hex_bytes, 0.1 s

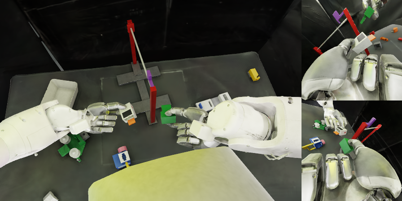R 52 555 198, -90 25 36, -8 -90 42, 25, tips -49 -79 197, -46 -113 198, -27 -77 97, -7 -79 92, 11 -86 82. L -84 620 251, 96 -27 4, 28 95 -11, 25, tips -47 76 195, -48 112 195, -27 78 98, -5 80 94, 13 86 84. Camera 800, 0 91 42, 100 0 0

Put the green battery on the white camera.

82E7E882E81682A7BDFFF800800800800800800800800800800800800800800800800800800800800800FFF800800800800800800800800800800800800800800800
